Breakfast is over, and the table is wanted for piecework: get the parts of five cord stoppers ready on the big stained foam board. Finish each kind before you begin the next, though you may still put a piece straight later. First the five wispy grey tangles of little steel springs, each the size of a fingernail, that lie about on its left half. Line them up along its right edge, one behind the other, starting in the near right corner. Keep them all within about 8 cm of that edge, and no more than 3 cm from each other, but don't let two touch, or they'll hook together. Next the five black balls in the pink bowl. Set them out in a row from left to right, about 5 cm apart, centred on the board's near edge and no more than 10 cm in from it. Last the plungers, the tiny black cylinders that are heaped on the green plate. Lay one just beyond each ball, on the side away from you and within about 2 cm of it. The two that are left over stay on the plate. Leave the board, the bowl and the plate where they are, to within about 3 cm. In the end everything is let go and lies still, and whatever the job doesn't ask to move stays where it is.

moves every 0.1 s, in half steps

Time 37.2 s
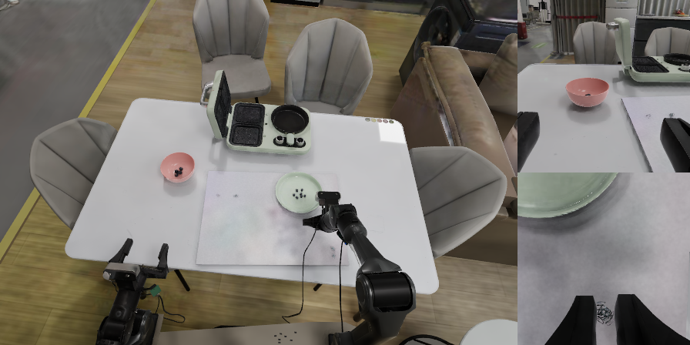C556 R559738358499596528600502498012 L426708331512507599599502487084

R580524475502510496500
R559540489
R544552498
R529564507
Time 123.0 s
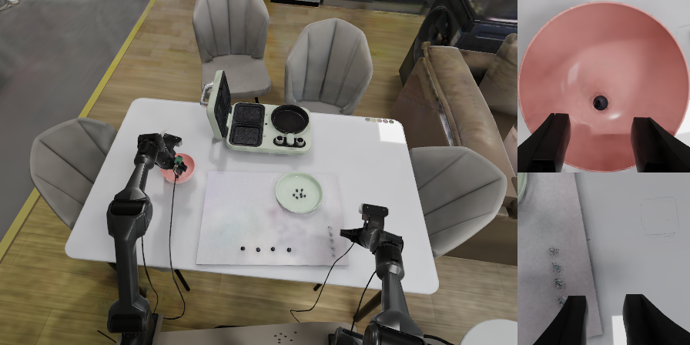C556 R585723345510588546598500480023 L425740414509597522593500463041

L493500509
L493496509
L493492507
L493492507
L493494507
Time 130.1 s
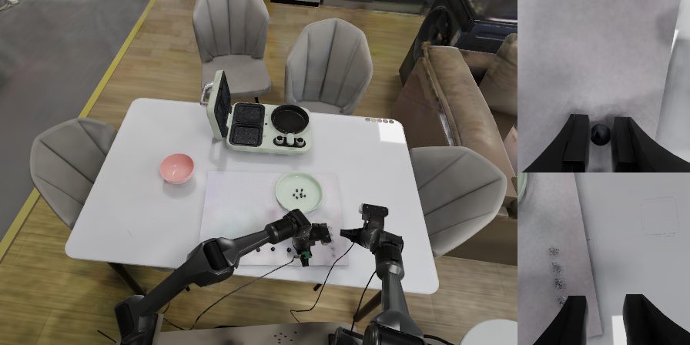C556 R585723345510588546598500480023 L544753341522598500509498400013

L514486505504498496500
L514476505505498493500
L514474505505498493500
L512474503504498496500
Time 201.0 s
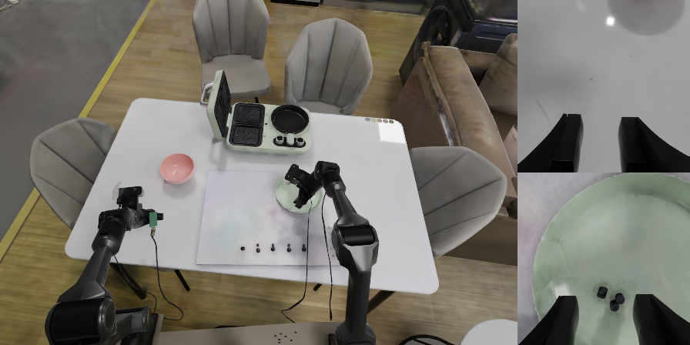C556 R541745391478596514549498587035 L413723358496588548600500508023

R469546515496502500494
R481542510498502498494
R493534507500502498494
R503528508502504500494
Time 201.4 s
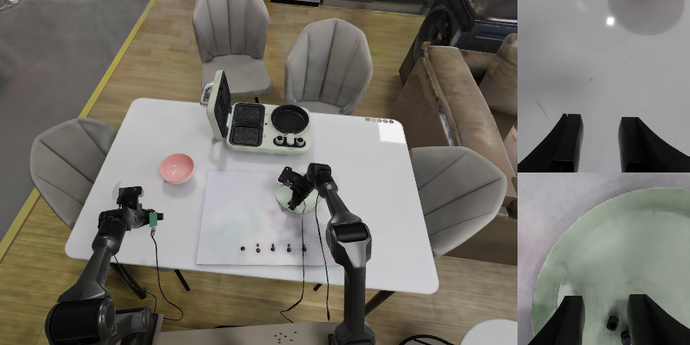C556 R537750391477597512548500588027 L413723358496588548600500508023

R509524505502504498494
R514524499500504498494
R518522494
R524518494
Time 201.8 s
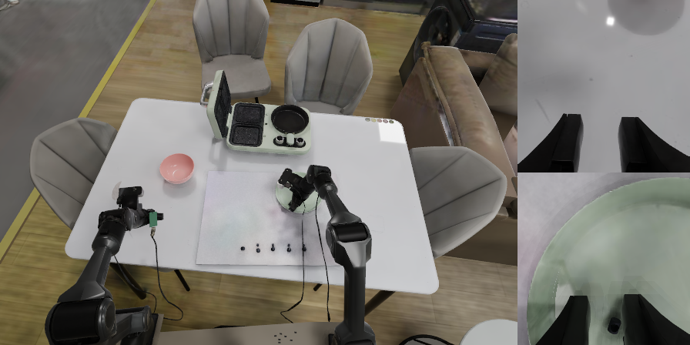C556 R538753390478597512549501587020 L413723358496588548600500508023

R524512496
R524506498
R518506500
R514506501
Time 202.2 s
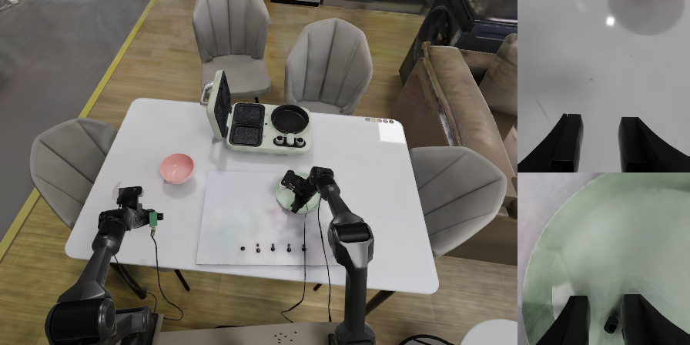C556 R540753390478597512549501587020 L413723358496588548600500508023

R510506503
R510506503
R508504503502502500495
R508504503502502500495
R508504501500502500494
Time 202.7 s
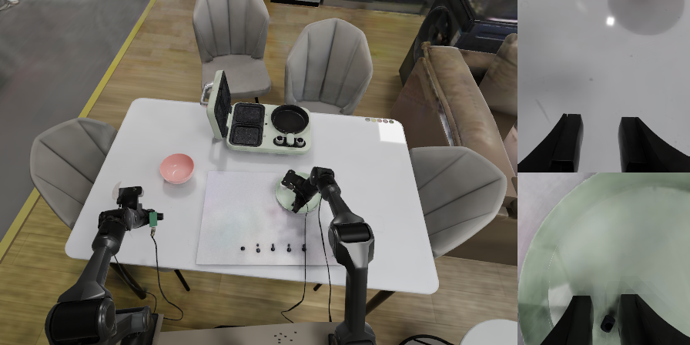C556 R540753390478597513550500587016 L413723358496588548600500508023

R506504499500502500494
R504504498500500500495
R502504498500500500495
R500504498498500500495
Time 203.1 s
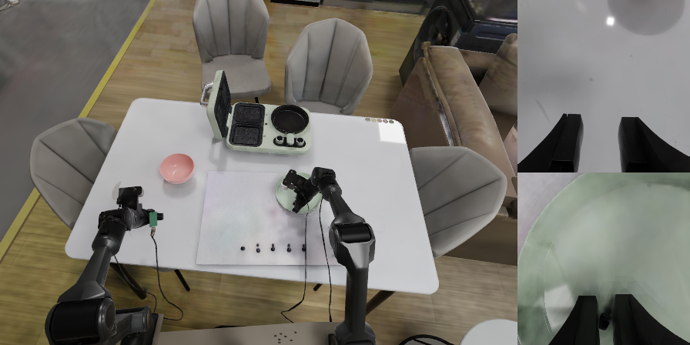C556 R541753390478597514550499586008 L413723358496588548600500508023

R500504496498500500495
R498504496498500500495
R500504498498500500495
R500504498498500500507
R500504498
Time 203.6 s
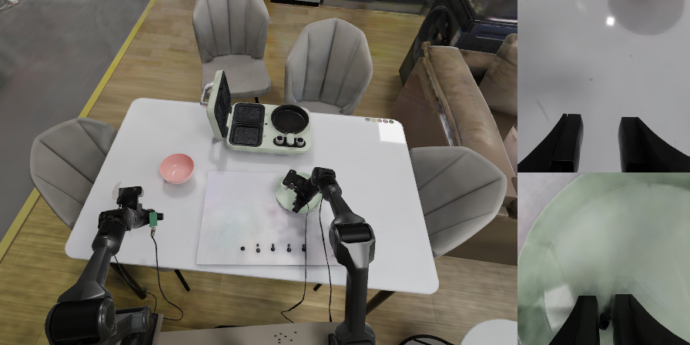C556 R541753390478596514550499586008 L413723358496588548600500508023

R500502498
hold
R500490500
R498476498
R491452493
R483428490
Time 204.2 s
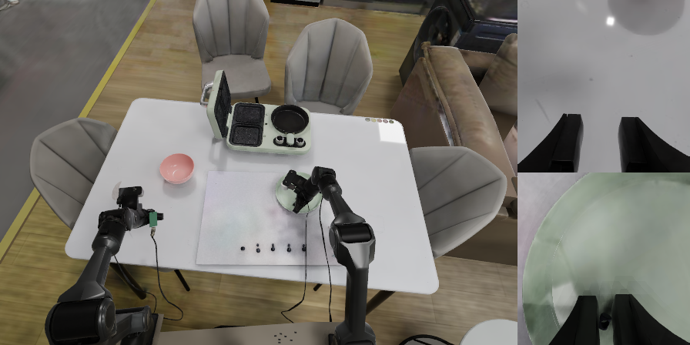C556 R541753389478597511550501587008 L413723358496588548600500508023

R459426474504512500500
R436434460504524498500
R399460431500548498500
R376480417498568498500
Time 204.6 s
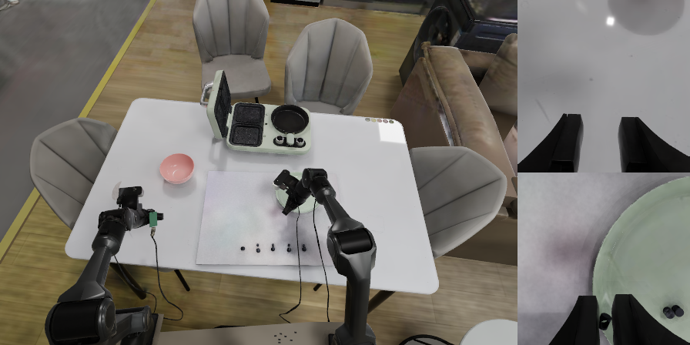C556 R530744380481597512564503577008 L413723358496588548600500508023

R363488408498586498500
R361488408498596496500
R372486415500592496500
R382488422502584496500
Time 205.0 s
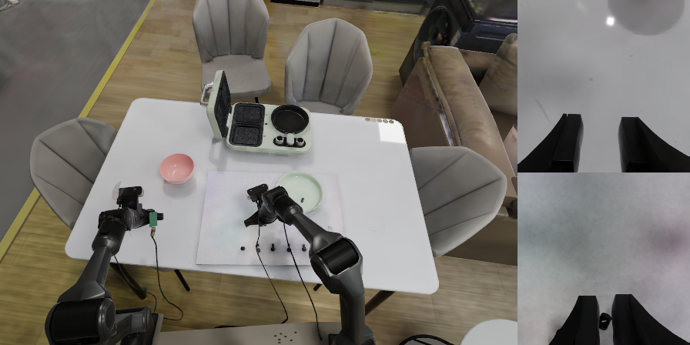C556 R507744362492599514593503537008 L413723358496588548600500508023

R401490433502564498500
R419494443504548498500
R438504463504528498500
R456518476506514495500
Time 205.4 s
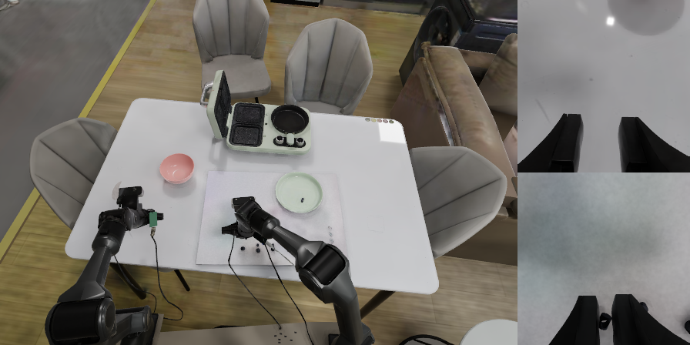C556 R495743352496599514599503511008 L413723358496588548600500508023

R475532490506504495500
R488542501508500495500
R495538507508498497500
R497532508508496497500
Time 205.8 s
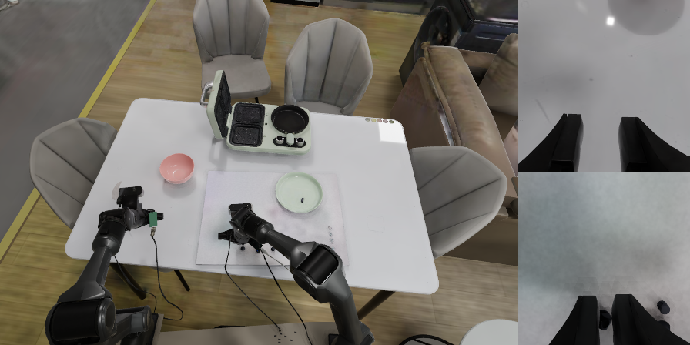C556 R492750349498599513600501508008 L413723358496588548600500508023

R497522506508496497500
R497518506508496497500
R496514502508496497500
R496514500508494497500
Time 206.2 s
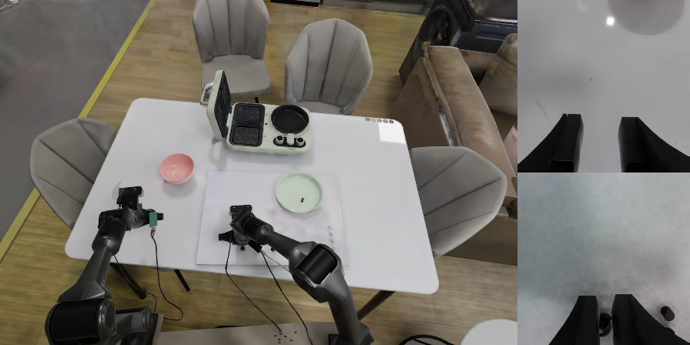C556 R492752349497599514600502507008 L413723358496588548600500508023

R498514498506494497500
R498512498506494495500
R498512496504494496500
R498512496504494496500
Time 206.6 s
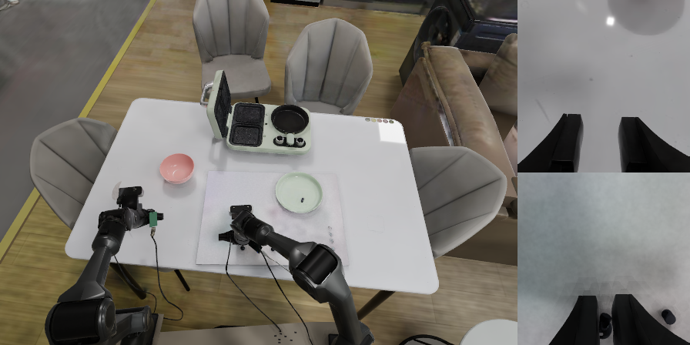C556 R492752349497599516600502507008 L413723358496588548600500508023

R498510496504494496500
R498510496504494496500
R499510494502494496500
R501510494
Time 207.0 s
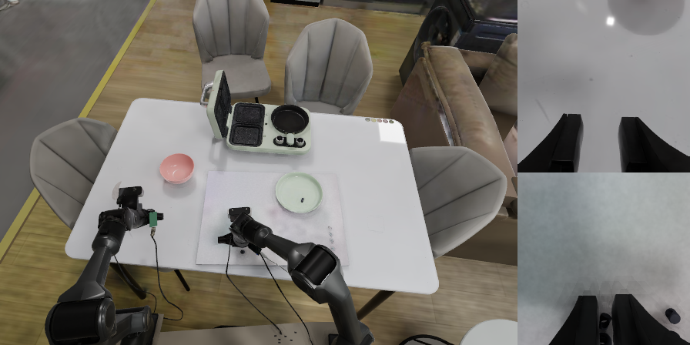C556 R492754347499599515600500510008 L413723358496588548600500508023

hold
R499490512
R499490512504500502514
R499490512504500502510
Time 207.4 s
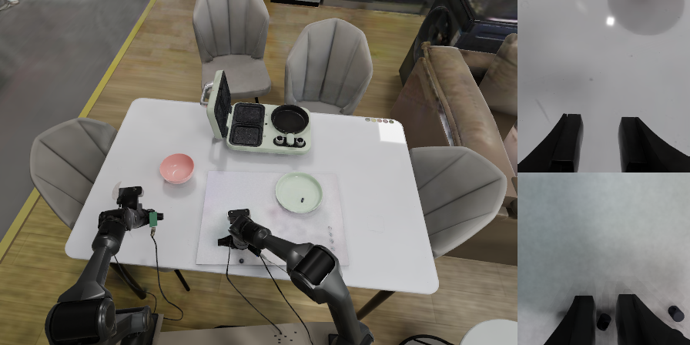C556 R492754347499599515599499510015 L413723358496588548600500508023

R499492510502500502505
R499492508
R499494506
R498496502
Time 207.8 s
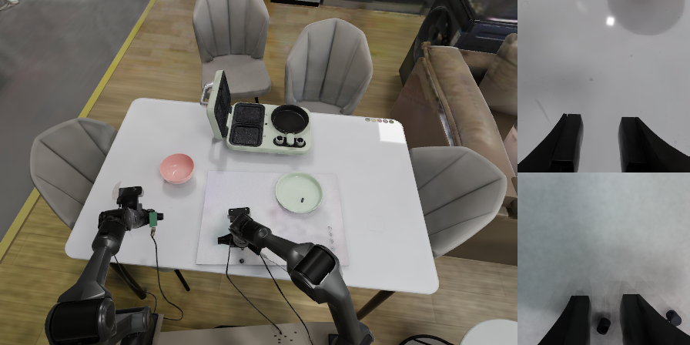C556 R492754348499599516600500510018 L413723358496588548600500508023

hold
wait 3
R502490498
R502480498
R508454497
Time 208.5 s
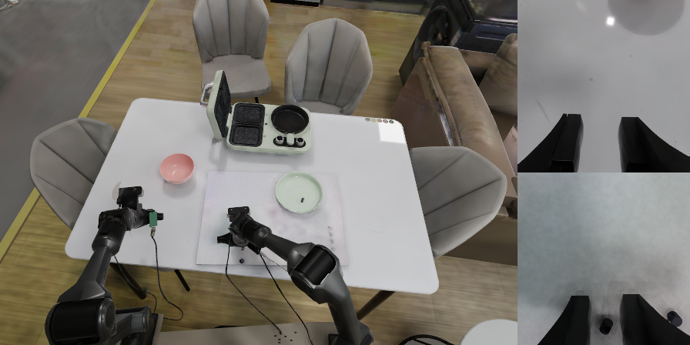C556 R491752349498599517599500510018 L413723358496588548600500508023

R516432495
R546426494502504500500
R572432493504506498500
R614450492508510497500
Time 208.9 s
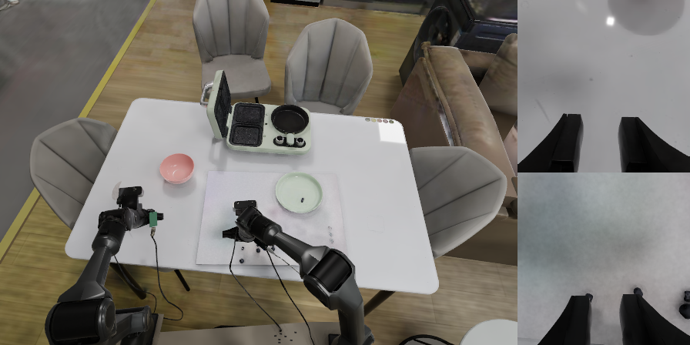C556 R498740348497598519600501508018 L413723358496588548600500508023

R646466491510512495500
R666474493516514495500
R669476499520514496500
R669476499522516496500
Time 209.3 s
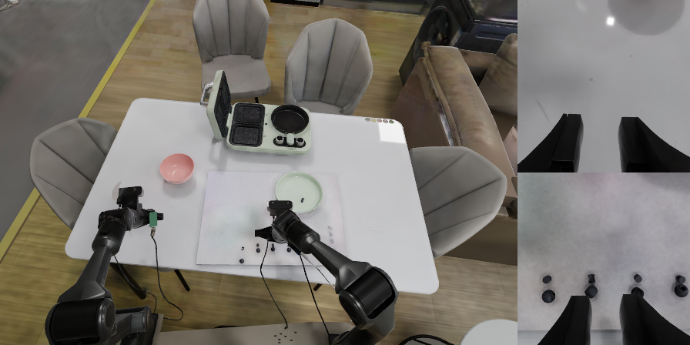C556 R525733347501596526600500498018 L413723358496588548600500508023

R667476501524516496500
R667478499524516496500
R667478501524516496500
R661480501520514496500
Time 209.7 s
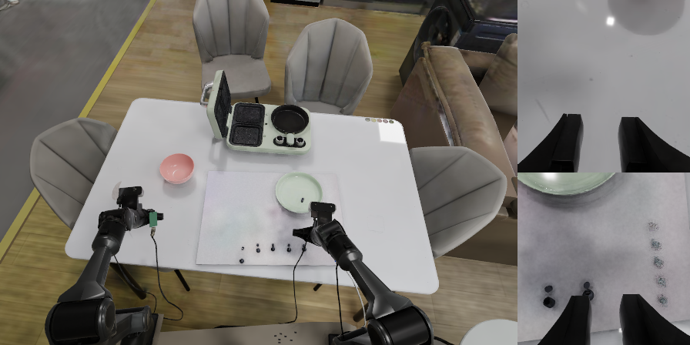C556 R554727346506592539599500486018 L413723358496588548600500508023

R653482502518512496500
R631486502514508499500
R615490504512506499500
R591494506510504499500
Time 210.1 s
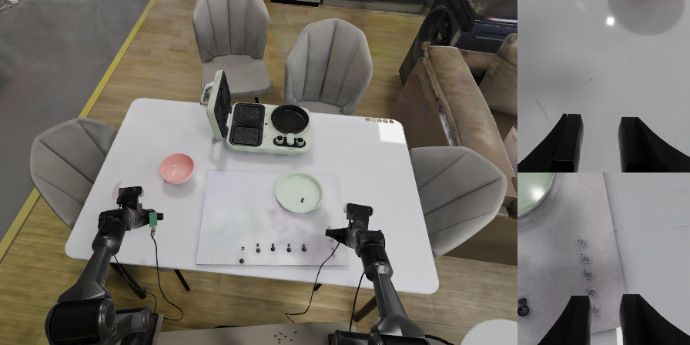C556 R576722344509589545598500480018 L413723358496588548600500508023

R575498509508502499500
R551502511
R535506513
R518506516
